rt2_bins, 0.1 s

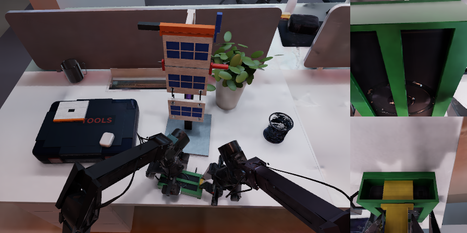R 304 -61 57, 13 55 -83, -98 22 0, 22. L 319 15 33, -6 -26 -96, 98 -21 -1, 78. Camera 4 -4 815, 61 6 -79, 5 -100 -3

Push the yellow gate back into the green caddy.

0 127 126 131 128 128 128 143 128 128 128 128 128 128 148
